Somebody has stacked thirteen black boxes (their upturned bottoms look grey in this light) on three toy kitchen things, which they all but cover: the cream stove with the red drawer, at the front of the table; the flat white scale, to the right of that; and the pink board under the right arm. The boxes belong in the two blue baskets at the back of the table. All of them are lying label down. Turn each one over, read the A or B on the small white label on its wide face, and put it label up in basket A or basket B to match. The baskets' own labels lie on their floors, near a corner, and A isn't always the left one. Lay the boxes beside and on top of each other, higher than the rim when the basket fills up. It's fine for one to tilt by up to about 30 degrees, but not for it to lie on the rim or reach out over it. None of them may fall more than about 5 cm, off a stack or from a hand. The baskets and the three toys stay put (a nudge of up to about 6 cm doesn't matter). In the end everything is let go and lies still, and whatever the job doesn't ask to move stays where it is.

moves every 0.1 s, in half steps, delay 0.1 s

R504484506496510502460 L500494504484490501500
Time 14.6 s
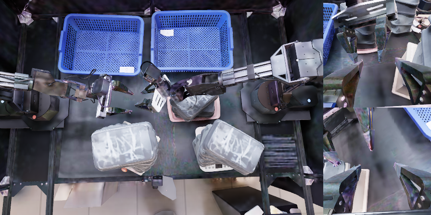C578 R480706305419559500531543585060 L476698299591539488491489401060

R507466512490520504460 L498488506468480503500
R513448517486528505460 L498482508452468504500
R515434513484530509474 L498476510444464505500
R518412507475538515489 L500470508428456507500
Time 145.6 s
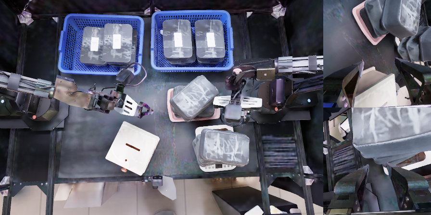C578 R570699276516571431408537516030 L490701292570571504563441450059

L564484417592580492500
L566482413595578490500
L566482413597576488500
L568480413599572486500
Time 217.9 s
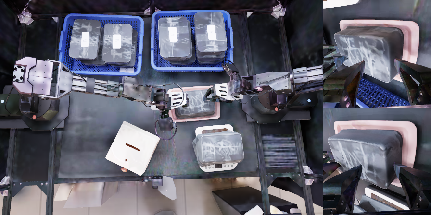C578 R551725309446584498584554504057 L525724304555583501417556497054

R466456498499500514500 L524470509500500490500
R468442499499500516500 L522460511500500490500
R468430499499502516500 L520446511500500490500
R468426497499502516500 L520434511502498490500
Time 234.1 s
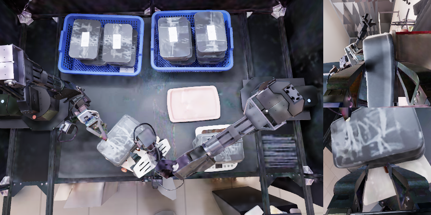C578 R477704257436571529569537562031 L455704265558500418501600500048

R498504504 L500500500500500500460
R498504504
R498504502
R498504506
R498504502
R498504504
R498502506
R498502504
R498502504
R500504504
R500504504
R500504504
R500502504
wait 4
R498504502
hold
R506496494 L496488508
R515492485 L489478514
R529482475 L477458529504504496490
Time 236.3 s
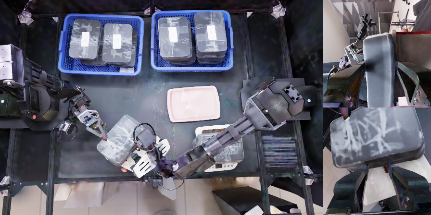C578 R478705258436571529569536562031 L455703265558500418500600500048

R542472462 L466446541510506494490
R551444472504490502500 L465448557537506482490
R560420491506484502500 L469454569562506467490
R555402522510480502500 L491464574582500456490
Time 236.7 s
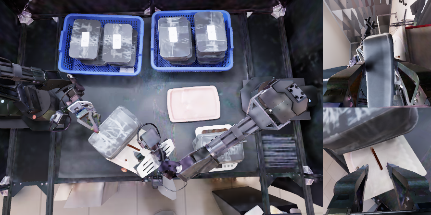C578 R482702259438572532571533563031 L449693272554506416509599513048

R550400544510480502500 L513468577590492448490
R545406560510482502500 L528472579598488448490
R541410568510484504500 L534472584600488448490
R539412564510484504500 L540474592604490455490
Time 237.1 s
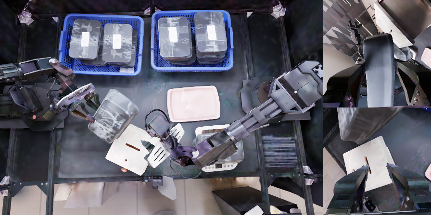C578 R489686270435569532564528571031 L450687284563532429534570563048

R539416564510484506500 L542474596606490461490
R537416564508484506500 L542470598608496467490
R535418564508484508500 L540466598611500471490
R529420563510484510500 L540464600613506477490
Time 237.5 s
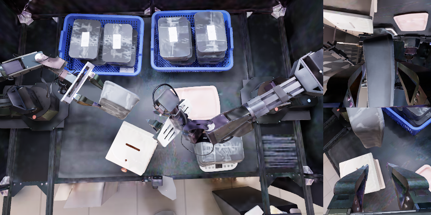C578 R494672285431565532558524578031 L456684300575552461541509591048

R523422561511484513500 L540458600615508479490
R518432553513484513500 L540452600615512485490
R512440547513484513500 L540446600615516487490
R507452532512484511500 L538444596612518493490
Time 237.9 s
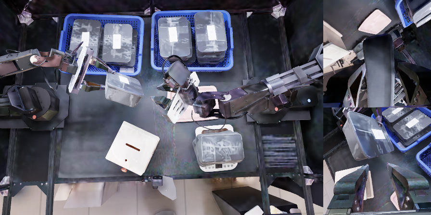C578 R497659300424557532551521583031 L462679316580560495544447572048

R503460520510486508500 L536444590608518497490
R504472508508488506500 L533450570590518500490
R504478502506488506500 L530454555576518501490
R502488492504490504500 L526460543560514501490
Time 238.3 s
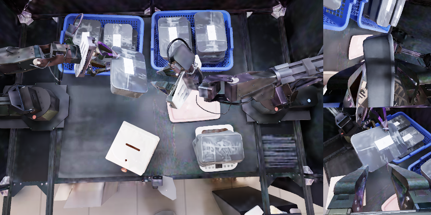C578 R497652307420551532546517587031 L466673329581555520549417528048

R501494482500492502500 L522460537550512500490
R501500478498494500500 L517470523532508499490
R501502476498494500500 L513476513518504497490
R501498476498494502500 L510482506512504497490
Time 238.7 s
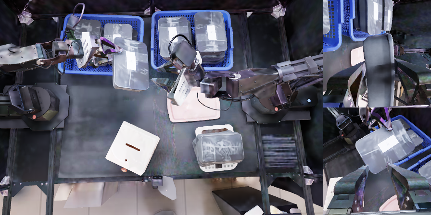C578 R497651309420550532545516588031 L468670333581551527552415506048

R501500478 L510480504510504496490
R501500478 L510484506508502496490
R501502482 L508484506508502496490
R501500488 L506488506506502498490
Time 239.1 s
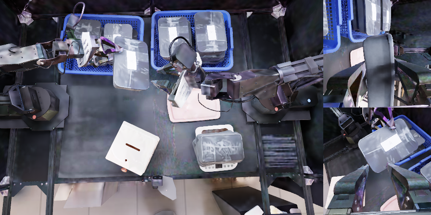C578 R497651307419550531543516589031 L469669334582550528551414504048

R500500496 L504492502
L504494502
L502496502
hold
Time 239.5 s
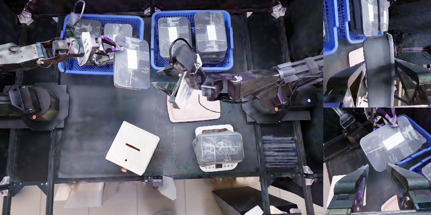C578 R498651306418550530543517589031 L469668334582549528551414502048

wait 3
R511508488494504498500 L513502515498498502490
R519518475486506493500 L529500527496496502490
R536532454478510489500 L558498553492494504490
R547540442473514485500 L579496574490492506490
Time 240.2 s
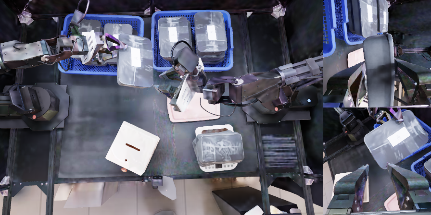C578 R500653303420553529546521586031 L474668337582550528552414503048

R559552427467518480500 L598498590490492506490
R570560417463522478500 L608496597492494506490
R576564409463524474500 L614494601494498504490
R578564409467524473500 L614492601
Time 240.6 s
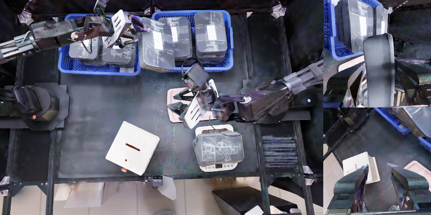C578 R510661289430567524558534573031 L492668352579555528555417508048

R580566409469526473500 L614492601500504498490
R578568407471528471500 L614486597502508496490
R580572409475528469500 L608490595506508494490
R580570409479530469500 L602494587508510492490
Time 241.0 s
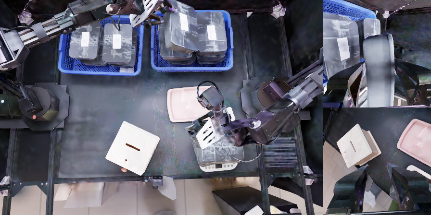C578 R525672273445582518575539553031 L514669370579556525556418506048

R578564407481532471500 L573514559506506492490
R580562407481532471500 L546530536504504492490
R580560409485534473500 L527536515502502494490
R582560412487534471500 L516540507
